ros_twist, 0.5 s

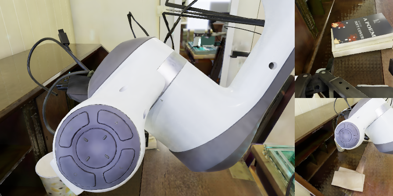R 556 -20 138, 18 -82 -54, -98 -14 -11, 88. Camera 443 396 428, 7 -91 -41, -100 -8 0

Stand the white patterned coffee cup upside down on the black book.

twist: {linear: {x: 0.075, y: 0.104, z: -0.063}, angular: {x: -0.40, y: -0.11, z: 1.10}}
gripper: {position: 0.088}
